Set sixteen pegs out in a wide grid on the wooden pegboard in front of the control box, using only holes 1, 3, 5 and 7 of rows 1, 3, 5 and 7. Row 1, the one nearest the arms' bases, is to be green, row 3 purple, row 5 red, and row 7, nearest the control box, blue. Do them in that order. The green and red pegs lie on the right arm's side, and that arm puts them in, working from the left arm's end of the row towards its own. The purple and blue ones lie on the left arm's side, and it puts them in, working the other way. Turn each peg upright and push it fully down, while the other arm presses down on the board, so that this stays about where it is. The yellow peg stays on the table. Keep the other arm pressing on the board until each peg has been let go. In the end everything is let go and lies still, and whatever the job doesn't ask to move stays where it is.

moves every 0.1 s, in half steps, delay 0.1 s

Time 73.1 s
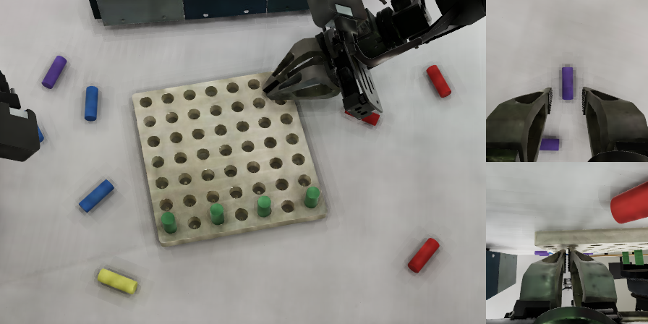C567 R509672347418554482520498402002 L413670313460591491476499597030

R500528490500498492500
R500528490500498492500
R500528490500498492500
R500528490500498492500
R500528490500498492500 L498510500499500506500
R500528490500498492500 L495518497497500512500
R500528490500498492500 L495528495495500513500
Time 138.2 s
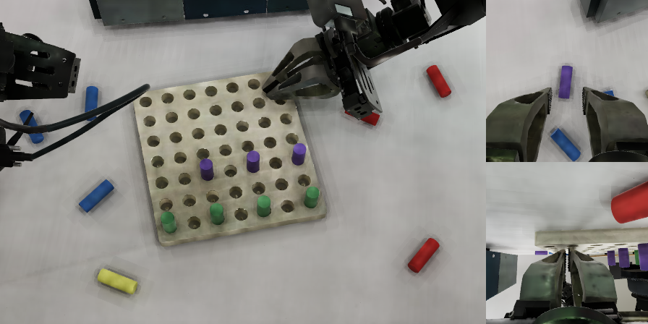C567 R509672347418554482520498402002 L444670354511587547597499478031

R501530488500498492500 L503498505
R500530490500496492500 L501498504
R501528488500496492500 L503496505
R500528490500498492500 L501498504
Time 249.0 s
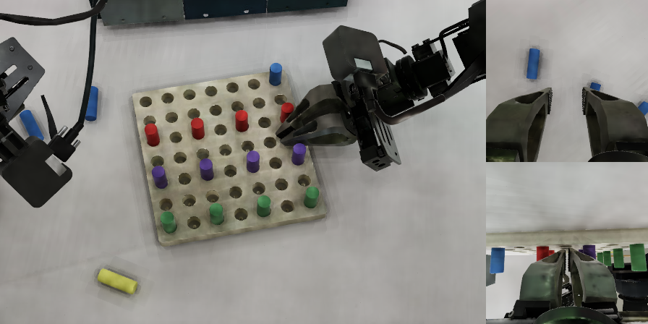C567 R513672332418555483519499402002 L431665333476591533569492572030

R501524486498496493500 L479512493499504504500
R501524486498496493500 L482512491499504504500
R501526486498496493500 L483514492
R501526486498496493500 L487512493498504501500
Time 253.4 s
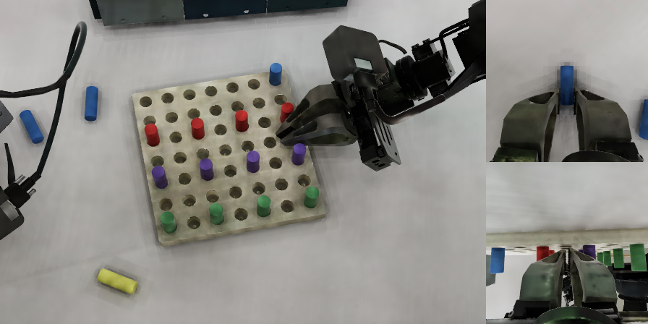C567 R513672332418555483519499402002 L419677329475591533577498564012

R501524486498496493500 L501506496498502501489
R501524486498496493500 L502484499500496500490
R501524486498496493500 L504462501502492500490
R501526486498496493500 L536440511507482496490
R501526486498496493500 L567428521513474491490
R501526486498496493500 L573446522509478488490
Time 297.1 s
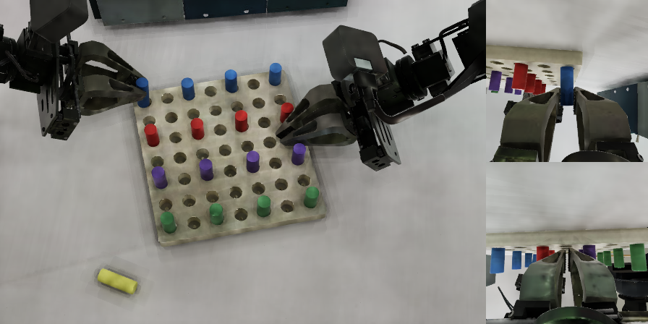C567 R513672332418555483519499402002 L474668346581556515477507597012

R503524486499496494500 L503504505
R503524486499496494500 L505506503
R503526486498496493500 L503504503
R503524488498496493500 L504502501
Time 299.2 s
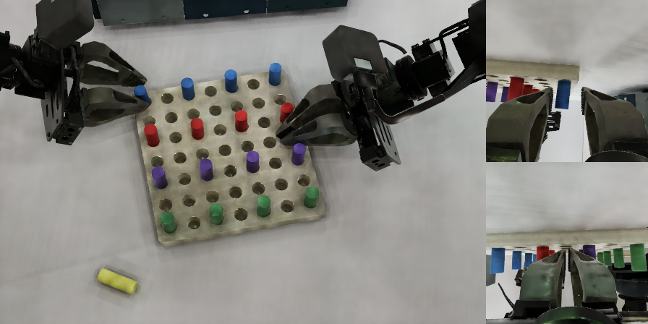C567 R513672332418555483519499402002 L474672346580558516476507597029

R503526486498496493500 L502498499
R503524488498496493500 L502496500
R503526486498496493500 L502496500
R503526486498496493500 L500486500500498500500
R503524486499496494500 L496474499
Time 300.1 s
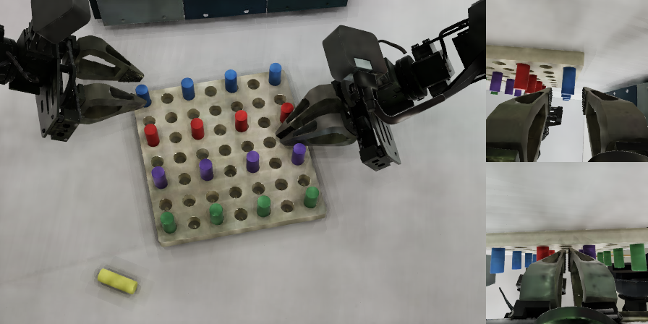C567 R513672332418555483519499402002 L474667345580558516476507597030

R503526486498496493500 L479468501501492504500
R503524486498496493500 L476470498501492506500
R503524486499496494500 L472470497502490509500
R503524486499496494500 L472472495502490509500
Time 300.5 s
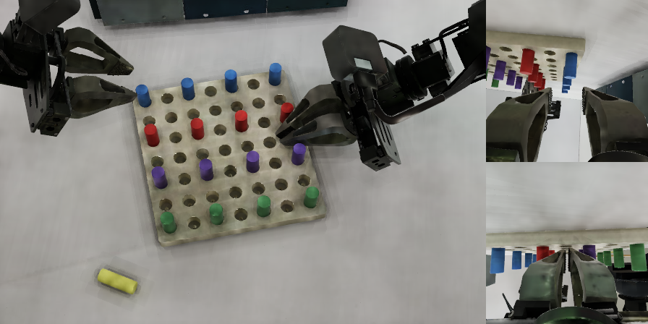C567 R513672332418555483519499402002 L471662344577561519472507596030

R503526486498496493500 L472472495502488507500
R503524488498496493500 L470474495501488506500
R503526486498496493500 L470472497501488506500
R503526486498496493500 L480480499501492504500
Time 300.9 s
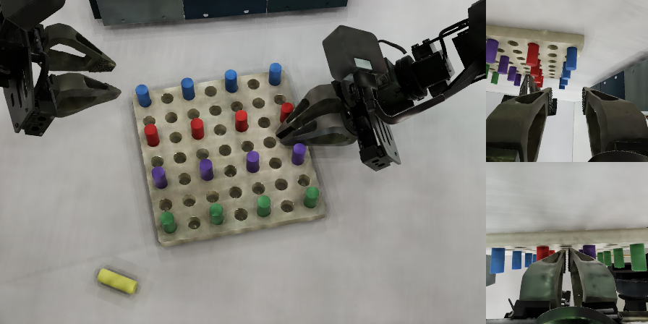C567 R513672332418555483519499402002 L467658342574563523466505594030

R501520488499496494500 L478484497503492505520
R500516492 L473484493502492507520
R498512493501496496500 L465482491500488508511
R497508495 L465482491500488508500
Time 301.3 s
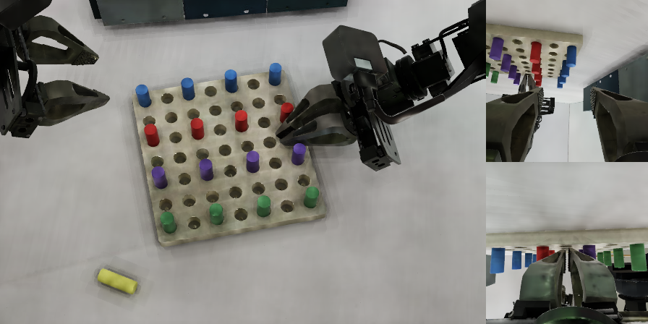C567 R513672332418555483519499402002 L464656341571566526463504593049

R497504497500498498500 L466482490501488506500
R494500501 L466484490501490506500
R493496502502498499500 L465484491501488506500
R500486502503500497500 L467486492501488506500
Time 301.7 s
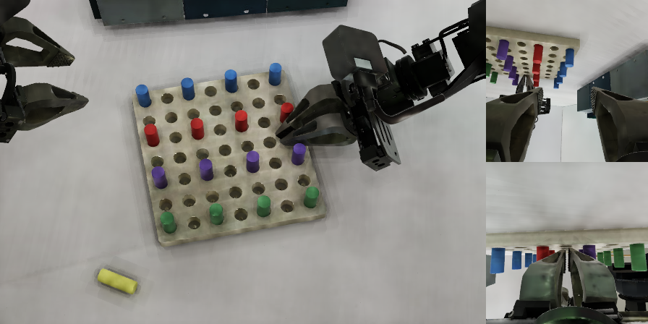C567 R513672332418555483519498402002 L459653339567568530457503590049

R505476503503502497500 L467486492501490506500
R509468504503504495500 L467486492500490508500
R514464503503504495500 L465486491500488508500
R517464506503506495500 L466486490500490508500
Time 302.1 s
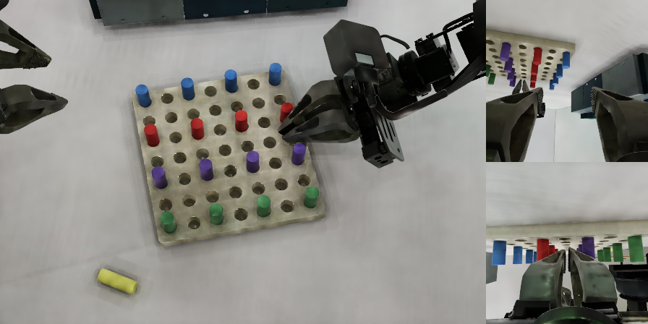C567 R513669332419556485518499402002 L455650337562571533452501588049

R521466505501508494500 L471490493501490506500
R522466503502508492500 L476492496501492504500
R524466502502508492500 L482492500501494502500
R522468501502510492500 L482494500500494502500
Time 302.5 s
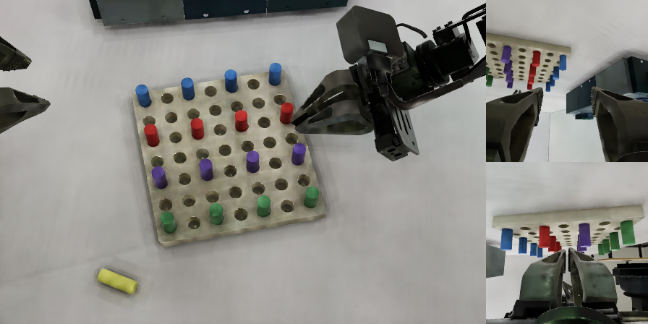C567 R517664333420559488513498401002 L451648335559573536449499586049

R524470502504510493500 L482494500500494502500
R524470502504510493500 L482494500500494502500
R522472501502508492500 L482494500500494502500
R524472502502508492540 L487496501
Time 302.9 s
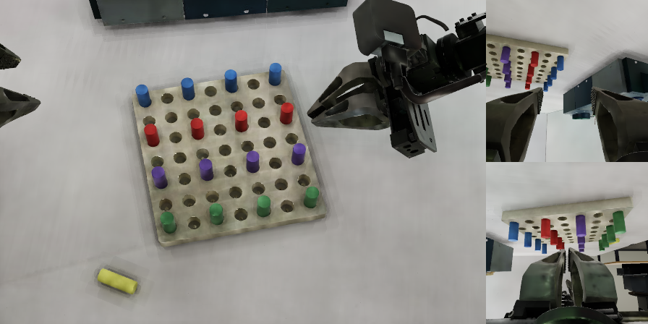C567 R521660333422562493507498400002 L449647334557573537447499585049

R525474500502510492540 L491498502
R529474501502510492534 L493500502
R529476501502510492514 L493500502
R529476501502508492505 L493500502
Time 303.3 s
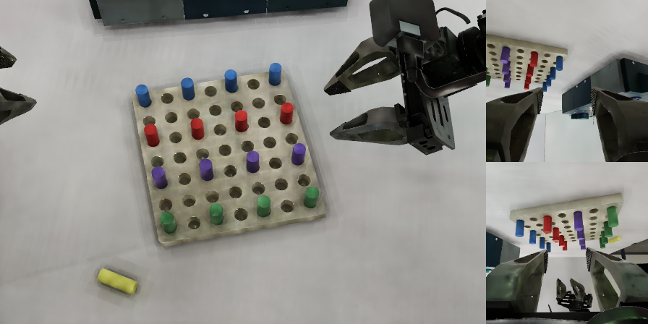C567 R525656332424565497502498400047 L448647334557573537447498585049

R527478500502508492500 L493500502
R525478500502508492500 L493500502
R522482501502508492500 L495500503
R522484501501508494500
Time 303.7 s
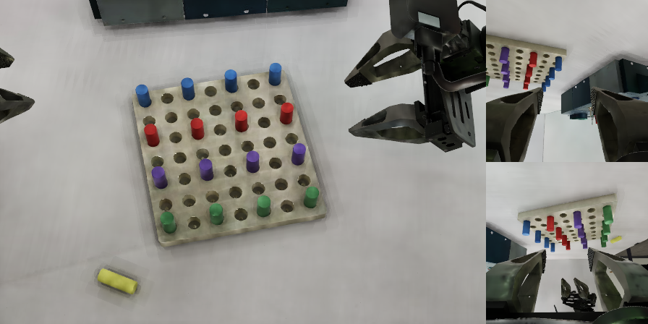C567 R529652332427568501497498400050 L448647334557573538446499584049

R520484503501506494500
R520486503501506494500
R516488502501506494500
R516490502501504496500
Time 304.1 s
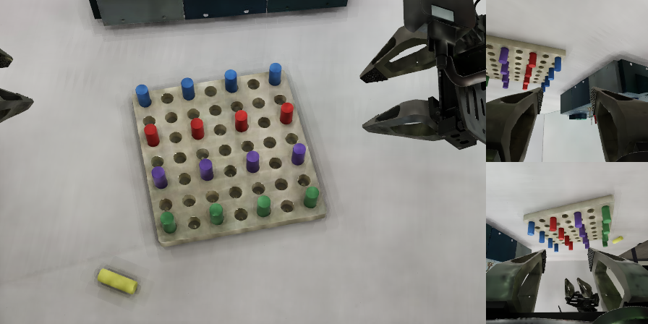C567 R532650332429570504493498400050 L447647334556573538446499584049

R514490503501504496500
R514490503
R512492503501504496500
R508494502
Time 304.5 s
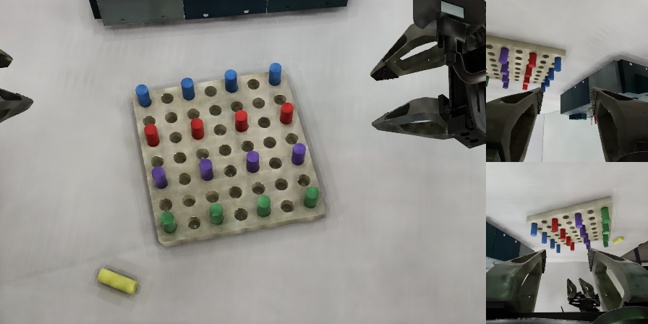C567 R535649332430572505491498400050 L447647334556573538446499584049

R507492504
R509492504503504497500
R511492505
R511492505
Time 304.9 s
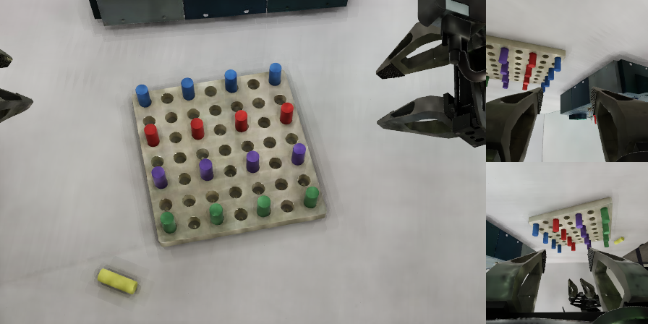C567 R536648332431572507489499401050 L447647334556573538446499584049

R513492505501504496500
R511492505
R511492505500504498500
R511492505
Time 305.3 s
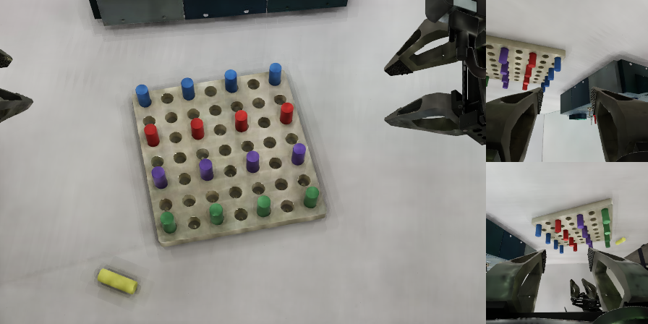C567 R537647332432573508488499401050 L447647334556573538446498584049

R509492504500504498500
R504496501
hold
R501498502
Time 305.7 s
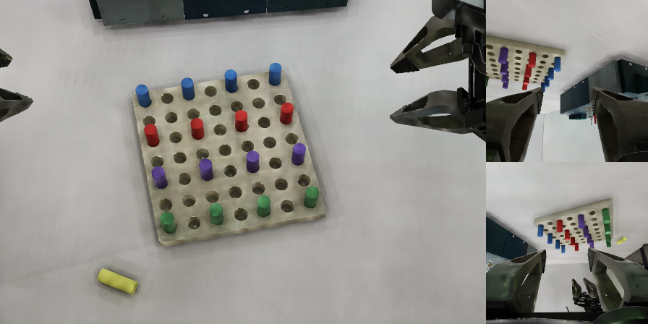C567 R539646332433573509486499401050 L447647335556573538446498584049

R501498504
R501498504
R501498502
hold
hold
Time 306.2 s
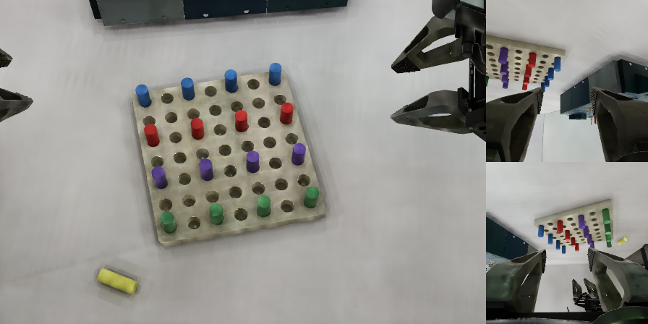C567 R539646333433574509486499401050 L447647335556573538446498584049

hold
hold
hold
hold
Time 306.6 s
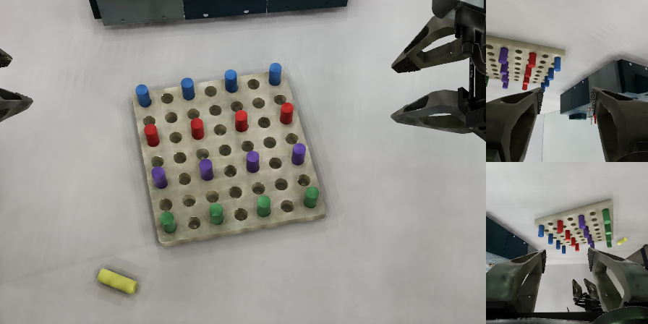C567 R539646333433574509486499401050 L447647335556573538446498584049

hold
hold
hold
hold
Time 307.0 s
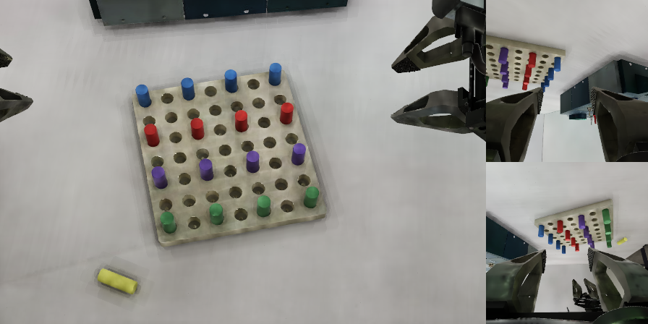C567 R539646333433574509486499401050 L447647335556573538446498584049

hold
hold
hold
hold
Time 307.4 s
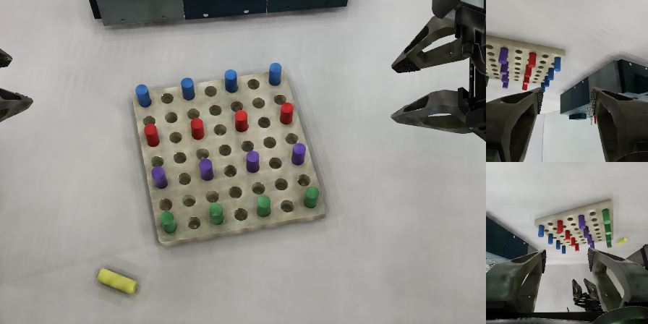C567 R539646333433574509486499401050 L447647335556573538446498584049

done
